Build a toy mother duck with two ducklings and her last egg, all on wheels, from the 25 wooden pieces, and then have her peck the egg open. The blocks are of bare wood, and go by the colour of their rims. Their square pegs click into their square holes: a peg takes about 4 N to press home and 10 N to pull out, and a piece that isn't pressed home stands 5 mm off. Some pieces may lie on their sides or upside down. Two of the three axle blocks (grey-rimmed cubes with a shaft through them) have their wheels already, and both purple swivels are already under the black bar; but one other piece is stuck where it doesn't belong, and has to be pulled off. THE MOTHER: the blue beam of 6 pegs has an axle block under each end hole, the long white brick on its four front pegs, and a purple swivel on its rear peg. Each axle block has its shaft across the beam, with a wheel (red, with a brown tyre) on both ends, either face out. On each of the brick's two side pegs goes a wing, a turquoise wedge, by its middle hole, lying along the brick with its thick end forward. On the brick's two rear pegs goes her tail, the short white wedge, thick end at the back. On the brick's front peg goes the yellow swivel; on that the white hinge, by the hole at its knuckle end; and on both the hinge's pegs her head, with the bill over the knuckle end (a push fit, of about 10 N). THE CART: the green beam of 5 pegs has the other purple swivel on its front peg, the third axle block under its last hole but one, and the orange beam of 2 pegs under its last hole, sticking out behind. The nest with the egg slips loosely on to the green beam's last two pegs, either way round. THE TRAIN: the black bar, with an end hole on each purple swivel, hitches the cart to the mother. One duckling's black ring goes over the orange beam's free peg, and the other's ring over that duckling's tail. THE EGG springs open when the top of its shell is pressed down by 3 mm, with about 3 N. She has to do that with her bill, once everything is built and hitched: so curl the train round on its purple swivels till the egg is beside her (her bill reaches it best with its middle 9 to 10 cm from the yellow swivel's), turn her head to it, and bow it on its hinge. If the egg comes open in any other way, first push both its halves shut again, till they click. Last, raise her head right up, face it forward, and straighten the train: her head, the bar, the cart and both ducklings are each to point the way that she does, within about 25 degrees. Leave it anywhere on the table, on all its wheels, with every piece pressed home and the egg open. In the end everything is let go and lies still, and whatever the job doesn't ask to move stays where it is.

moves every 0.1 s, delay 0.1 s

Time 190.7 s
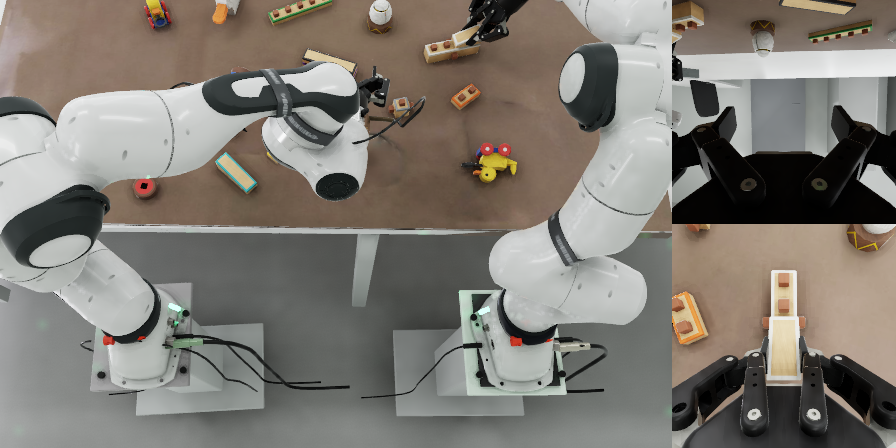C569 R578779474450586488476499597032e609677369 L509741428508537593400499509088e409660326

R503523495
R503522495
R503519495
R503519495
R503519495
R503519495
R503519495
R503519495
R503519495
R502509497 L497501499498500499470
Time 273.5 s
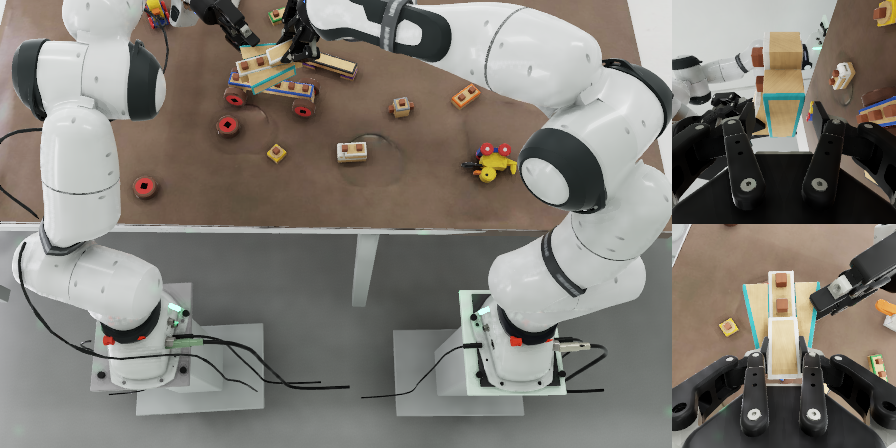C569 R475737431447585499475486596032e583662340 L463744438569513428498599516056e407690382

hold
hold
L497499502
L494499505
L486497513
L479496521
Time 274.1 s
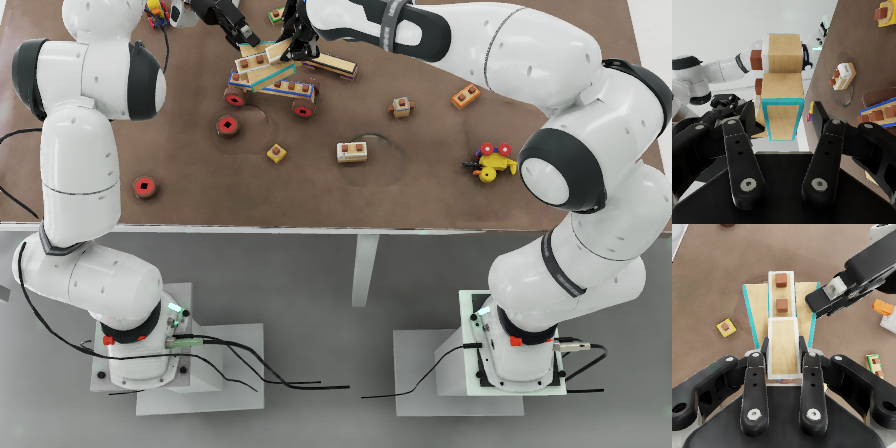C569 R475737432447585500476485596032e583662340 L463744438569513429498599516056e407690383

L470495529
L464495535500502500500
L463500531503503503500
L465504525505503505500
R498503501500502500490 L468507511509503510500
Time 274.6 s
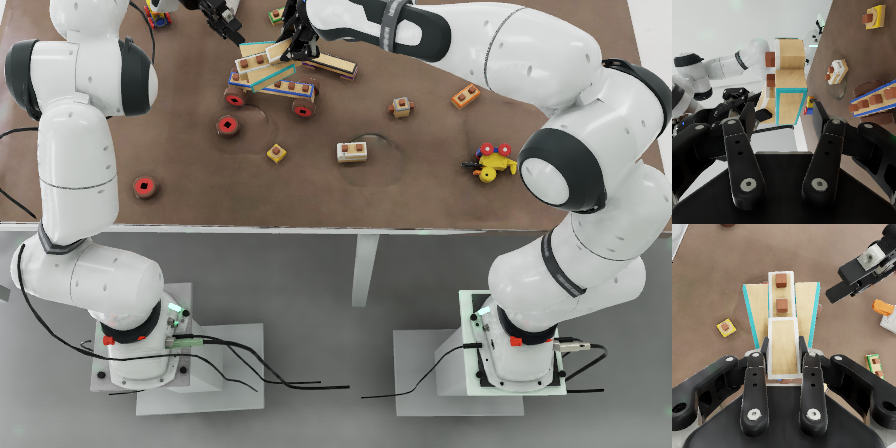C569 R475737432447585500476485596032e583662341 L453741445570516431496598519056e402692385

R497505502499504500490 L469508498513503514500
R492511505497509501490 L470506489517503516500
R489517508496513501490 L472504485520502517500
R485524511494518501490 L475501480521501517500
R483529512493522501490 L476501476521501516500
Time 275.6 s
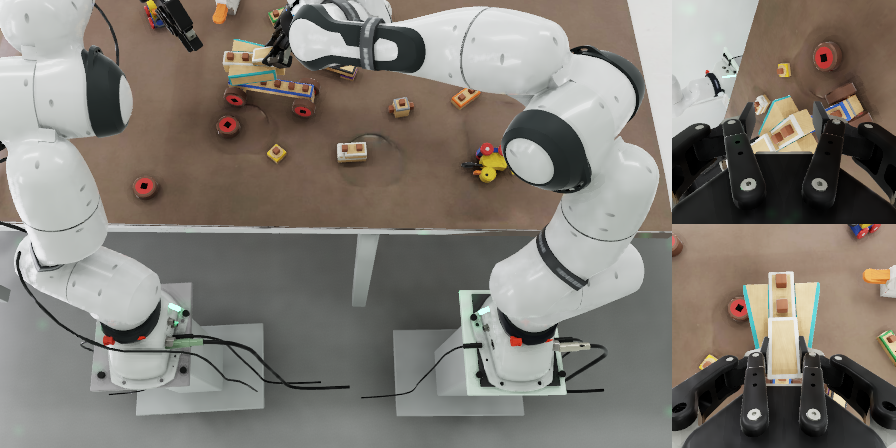C569 R465750439446583510512496599032e579666350 L431743438550568446459574554056e402671361

R496516506497510500490 L485507487513501509500
R498516504498508500490 L488504488512501508500
R499515502499505500490 L490501490510500507500
R500513501500503500490 L492500492508500506500
R501512501 L493499494507499505500
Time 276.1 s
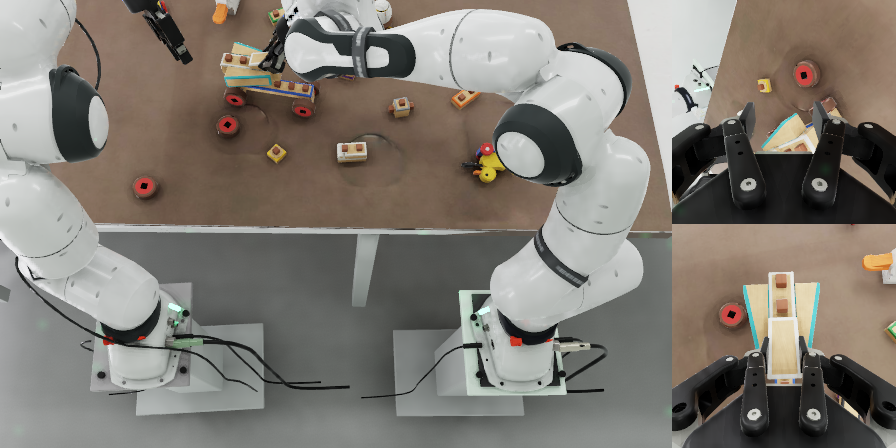C569 R463756440446583512521499598032e577668353 L425745433541579455453561564056e398664348

R502510500 L494499496506499505500
R503510500 L495499497506498505500
R503510499 L495499497506498505500
R504508499 L498498499505498504500
R504506499 L500497500503498503500
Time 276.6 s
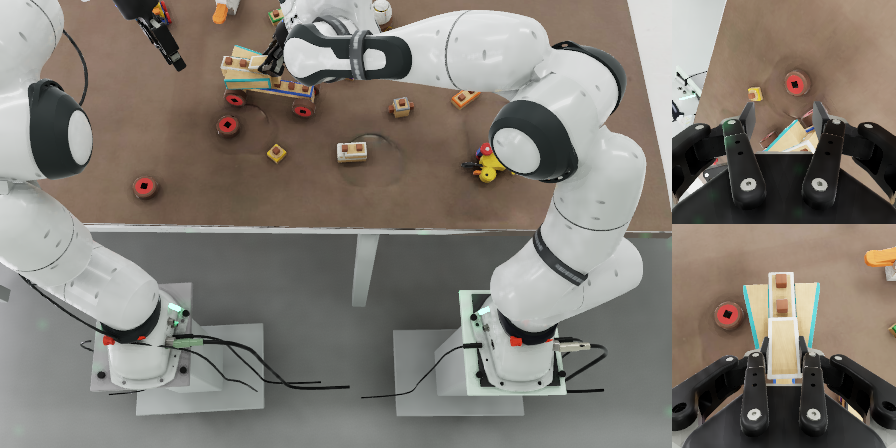C569 R463759441446583512522500598032e576669355 L422746430536584460451554568056e395662342

R504503499 L502497502502498502500
R504502499 L502497504
R504501498 L502498505
R504501498 L502497505
R504501498 L502497504
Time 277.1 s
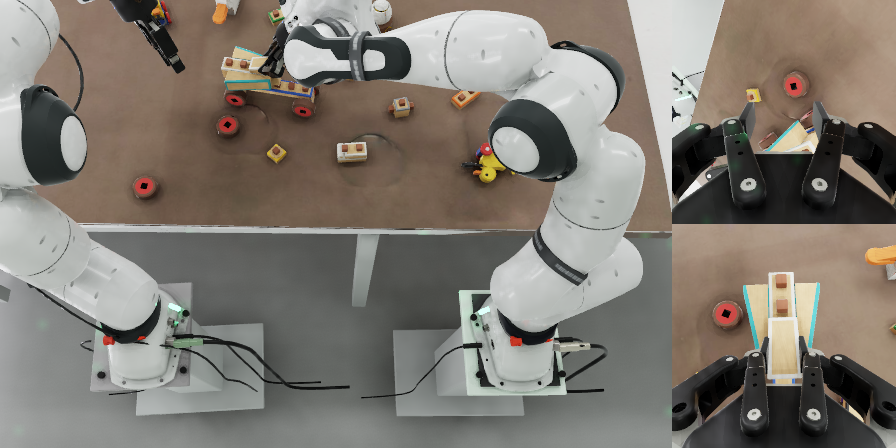C569 R463760441446583513522499598032e576670355 L421746430536585462449552569056e394661339

R504500498 L502497503
R503499498 L500497503
R503498498 L499498502
R502497499 L499499502
R502497499 L499499502
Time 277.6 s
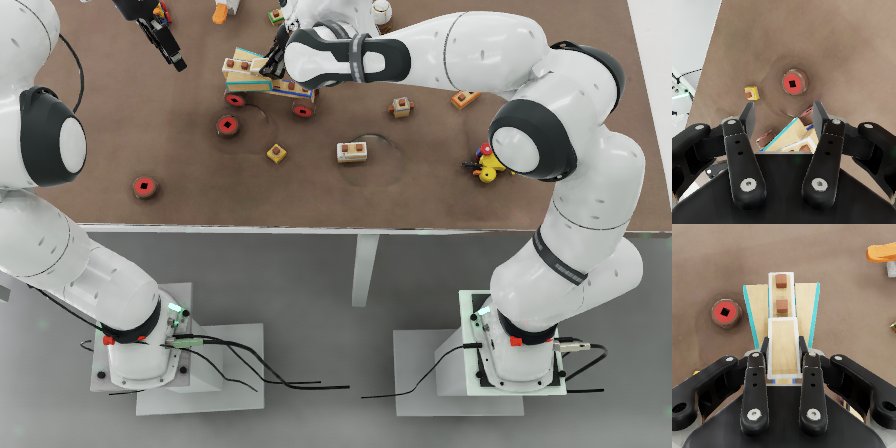C569 R463761441446583513522499597032e576670355 L422746430535586463448551569056e394661339

R502497499
R502498499
R502499499
R502500499
hold
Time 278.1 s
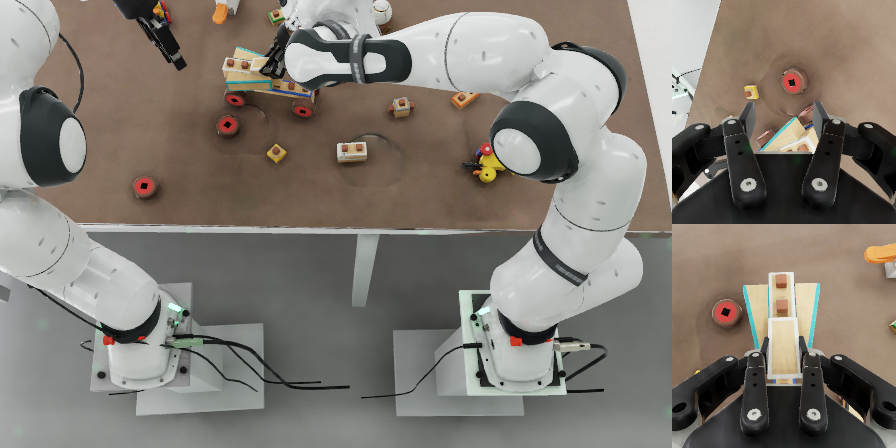C569 R463760441446583514523499597032e577669354 L422745431535586463448551569056e394661339

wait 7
R500501499
R500501499499500501490
R501502499
R501502499499499502490
R500502499
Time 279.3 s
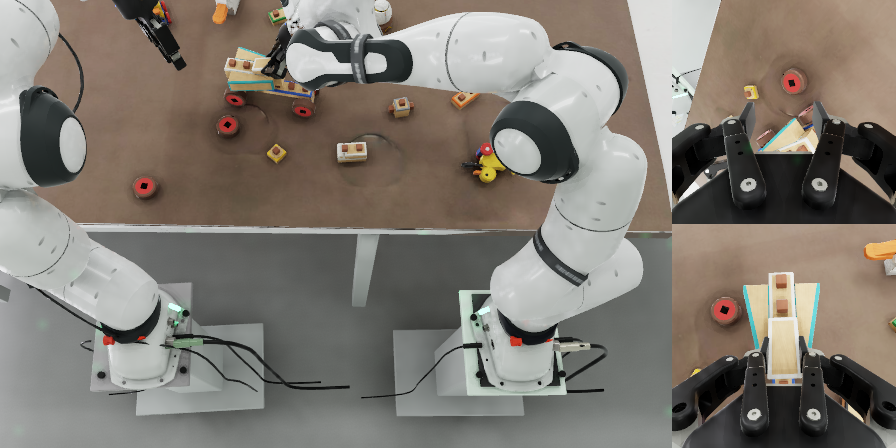C569 R464761441447584514523499597032e577669354 L422745431535586463448551569056e394661339

R498502498
R497501498
R496501498
R496500498
R496500499
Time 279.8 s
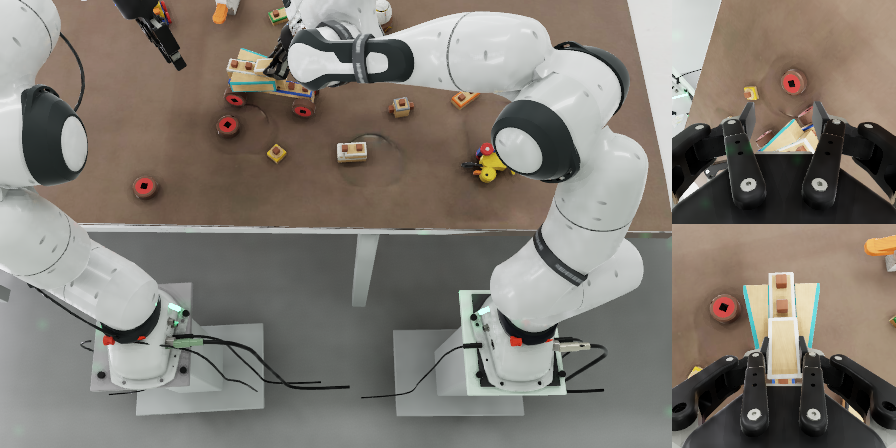C569 R465761441447584513523499597032e577669354 L422745431535586463448551569056e394661339

R496500500
R497501501
R498501501
R498501501
R498502501
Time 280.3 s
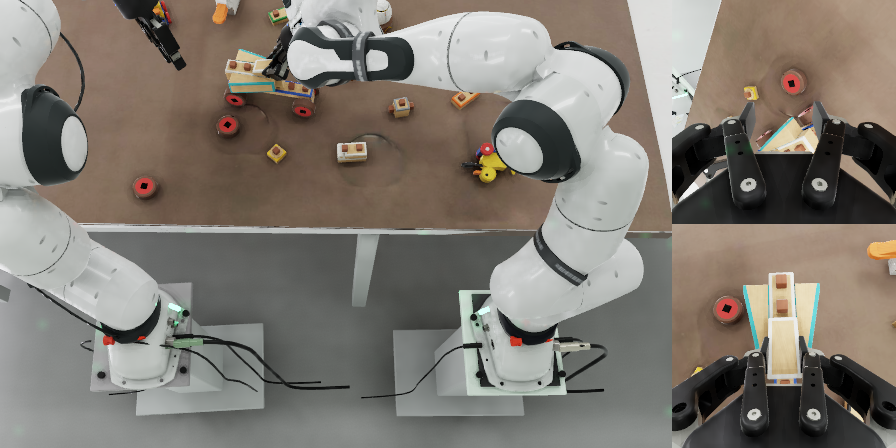C569 R465761440445583512522500598032e577669354 L422745431535586463448551569056e394661339

R498502501
R498502501
R498502501
R498502501
R499502501
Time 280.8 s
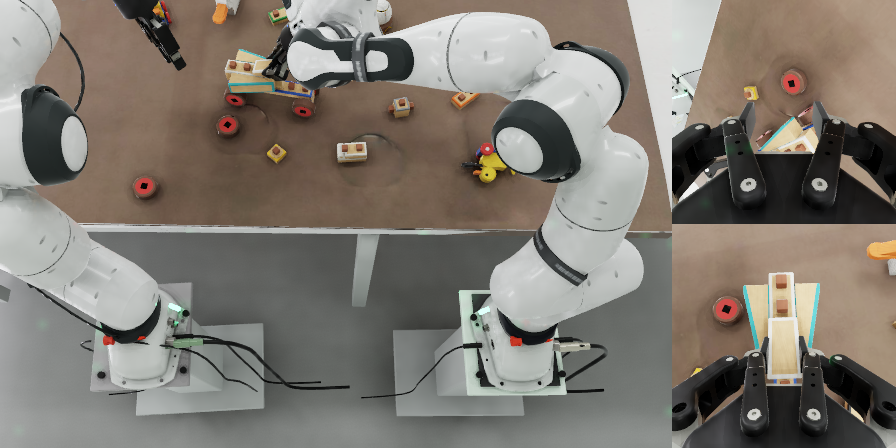C569 R464761440445583513522500598032e577669354 L422745431535586463448551569056e394661339

R499501501
R499501501
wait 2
R499501501
hold
R499502501
R499502501
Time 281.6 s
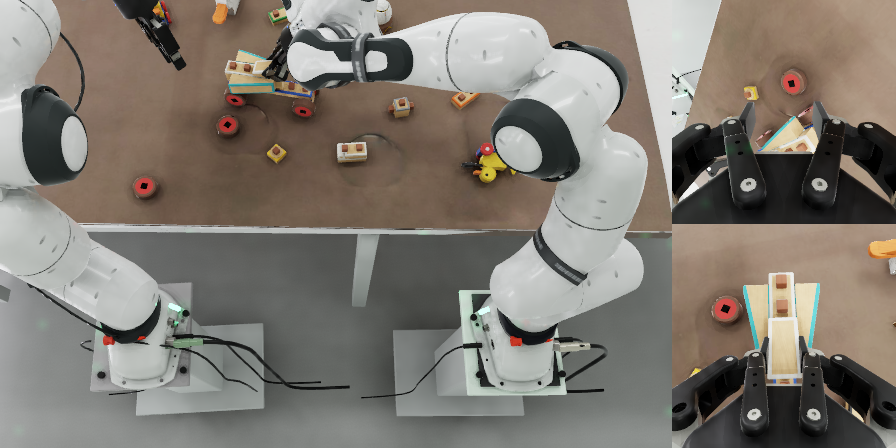C569 R464762440445583513522500598032e577669355 L422745431535586463448551569056e394661339

R499503501
R499503501
R499502500
hold
hold
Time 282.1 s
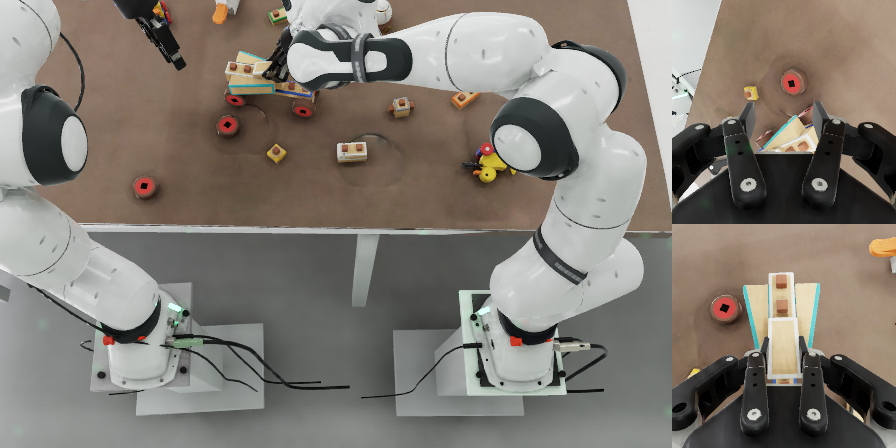C569 R464763440445583512522500598032e577670356 L422745431535586463448551569056e394661339

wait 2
R500503499
R501507498
R502510498499500499490
R504513497
R506516496498499498490
R507519495497499497490
R508522494497499497490
R509525493497499496490
R509529492496499496490
R510532491496499496490
R511534490495498495490
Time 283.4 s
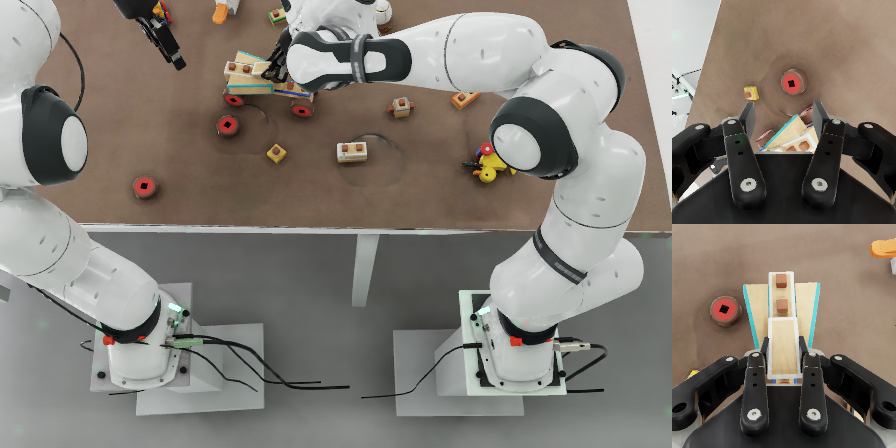C569 R464764440445582513522500598032e577670356 L422745431535586463448551569056e394661339

R512537490495498495490
R513540489495498494490
R514542488495498494490
R514542488495498494490
R514545487494498494490
R515548486494498493490
R516549486494498493490
R516552485493497493490
R517554484493497493490
R517555484493497492490
R517555484493497492490
R517555484493497492490
R517555484493497492490
R517555484493497492490
R517555484493497492490
R517555484493497492490
R517555484493497492490
R517555484493497492490
R518557484493497492490
R518559483492497492490
R519562482492497492490
R519564482492497492490
R520566481492497491490
R520566481492497491490
R520566481492497491490
R520565481492497491490
R520565481492497491490
R520568481491496491490
R520568481491496491490
R520567481491496491490
R520567481491496491490
R520567481491496491490
R520567481491496491490
R520567481491496491490
R520567481491496491490
R520567481491496491490
R520567481491496491490
R520567481491496491490
R520567481491496491490
R520567481491496491490
R520567481491496491490
R500500500500500500490
hold
R500499500
hold
R502505499
R503510497499499499490
R505515496498499498490
R507520494497499497490
R508525493497499496490
R510530491496498496490
R511535490495498495490
R512540488495498495490
R514545487494497494490
R515550485493497493490
R517555484493497493490
R518560482492497492490
R520565481491496491490
R521570479491496491490
R521570479491496491490
R521570479491496491490
R521570479491496491490
R521570479491496491490
R521570479491496491490
R521570479491496491490
R521570479491496491490
R521570479491496491490
R521570479491496491490
R521570479491496491490
R521570479491496491490
R521570479491496491490
R521570479491496491490
R500500500500500500490
hold
R500499500
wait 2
R501498500
R501497500
R501493500
R501490500
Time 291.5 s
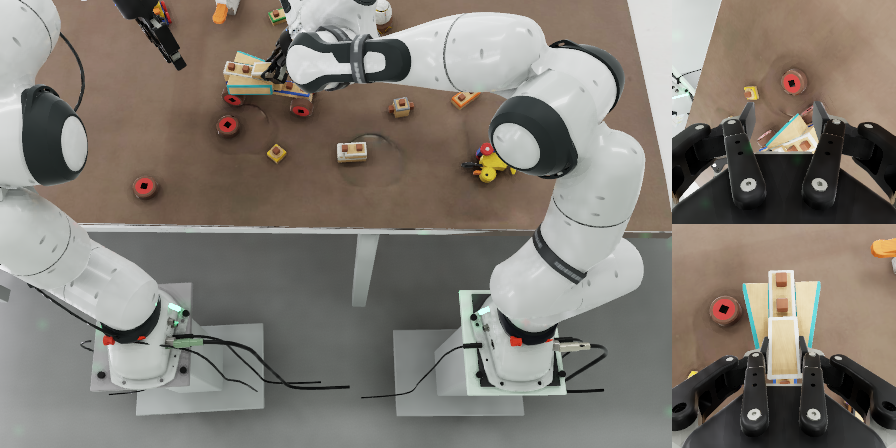C569 R463764440444582513522500598032e577670356 L422745431535586463448551569056e394661339

R501485500
R501480500
R502478500
R504477499
R505480498
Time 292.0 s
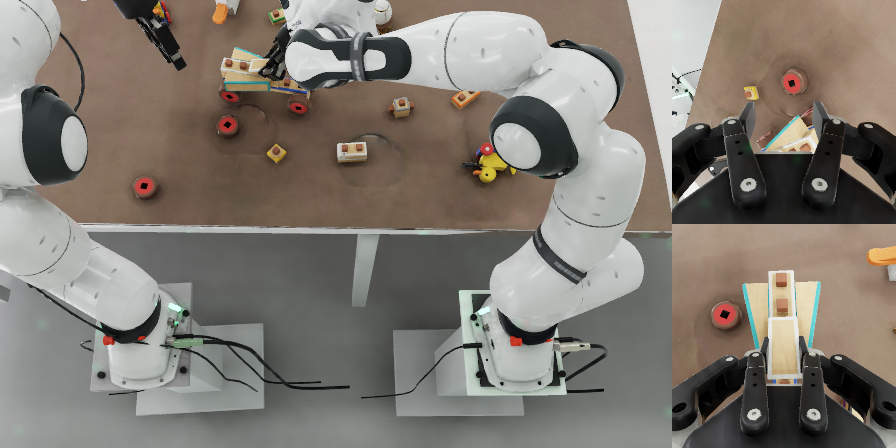C569 R462762441443581513522500598032e577670356 L422745431535586463448551569056e394661339

R506482497
R506486496
R507488496
R507490496
R507490496
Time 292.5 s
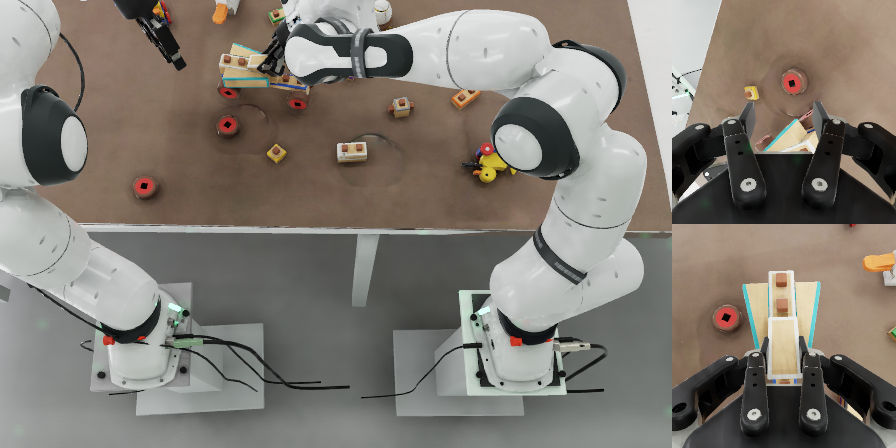C569 R462759442443581513521499598032e577670356 L422745431535586463448551569056e394661339

R507490496
R506490495
R506490496
R504493497
R503497498
R502501499
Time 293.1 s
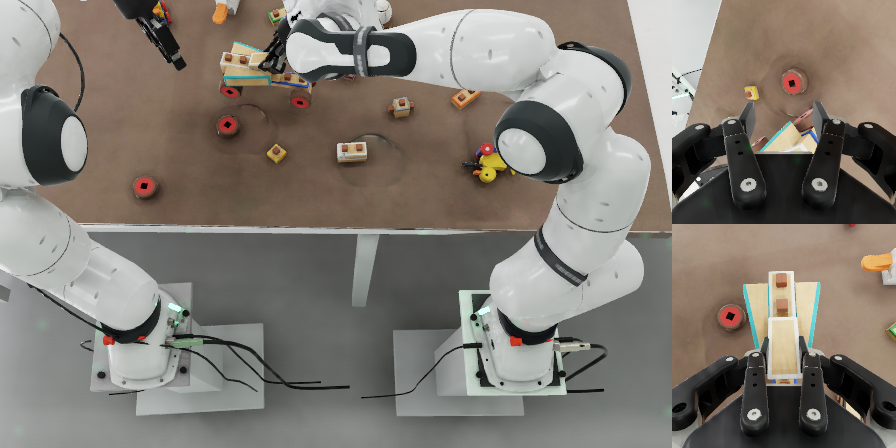C569 R463756441444582512522500598032e578668354 L422745431535586463448551569056e394661339

R502504500
R502505500
R501504500
R501503501
R500502501
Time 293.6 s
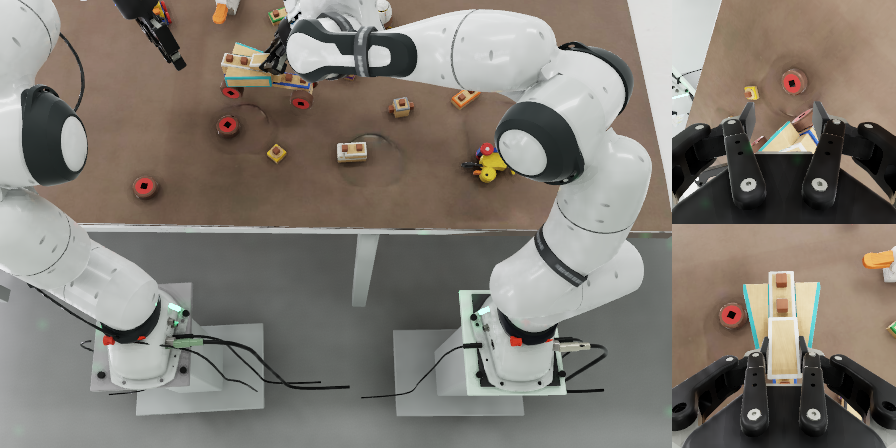C569 R464756440445582512522501598032e578668353 L422745431535586463448551569056e394661339

hold
R499500502
R499500502
R499500502
R499500502
R499500502
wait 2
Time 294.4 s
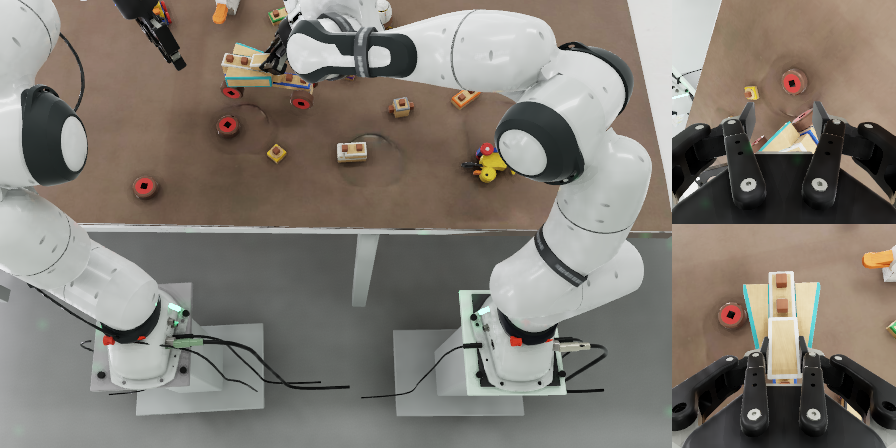C569 R464757440445582512522500598032e578668353 L422745431535586463448551569056e394661339

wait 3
R499502500
R499504500
R499507500
R499510501
R498513501
R497514501
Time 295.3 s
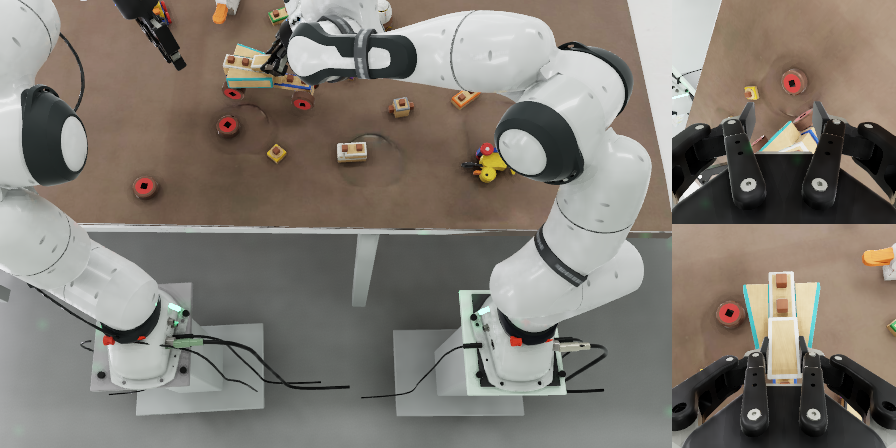C569 R464758440445582513522500597032e578668354 L422745431535586463448551569056e394661339

R497514501
R497510501
R497509501
R497508501
R497508501
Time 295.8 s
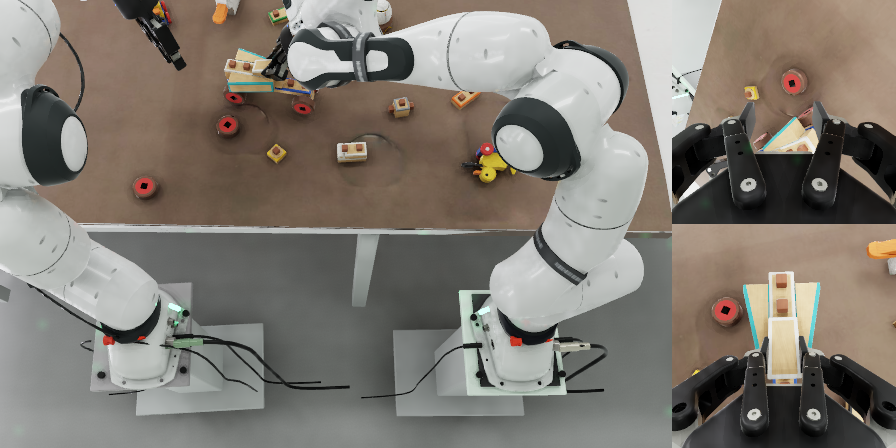C569 R464762441445583513523500597032e577669355 L422745431535586463448551569056e394661339

R497507500
R497507500
R498505500
R498503501
R499503501
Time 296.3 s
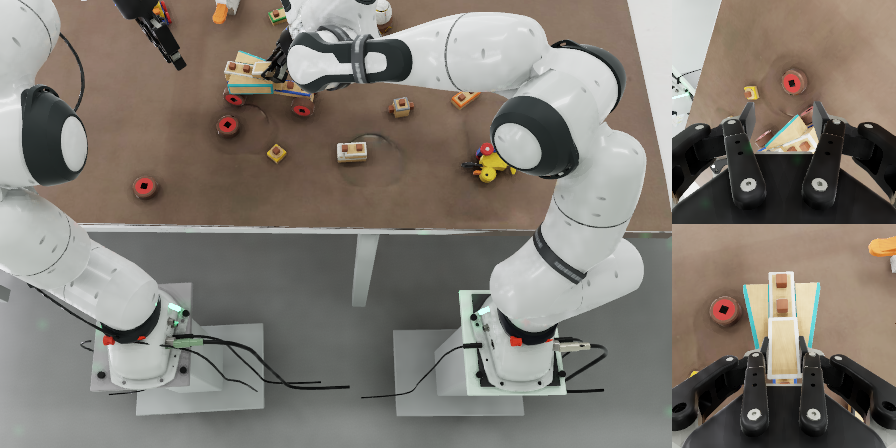C569 R464764441445582513523500597032e577670356 L422745431535586463448551569056e394661339

R499503501
R499503501
R499503501
R499503501
R499503501
R499503501
R499502500
hold
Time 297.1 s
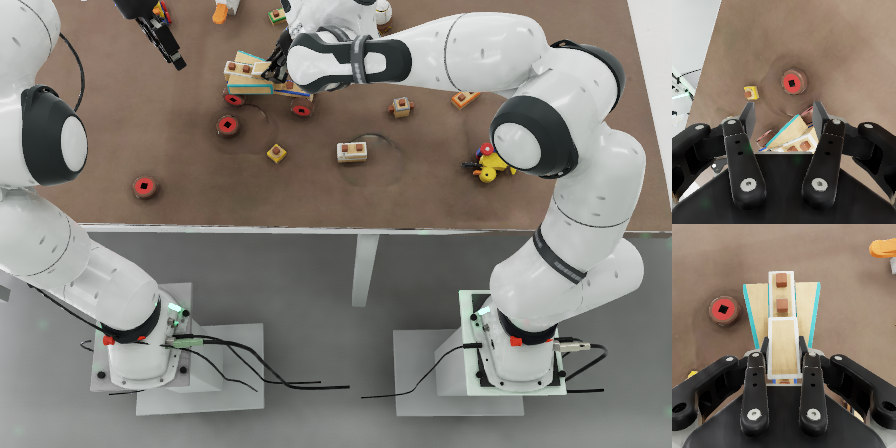C569 R464764441445582513522500597032e577670356 L422745431535586463448551569056e394661339

hold
hold
hold
R499500500500500500524 L503501501501501501460
R499500500500500500524 L505501503503502502460
R501497500500500500524 L511502506506505504460
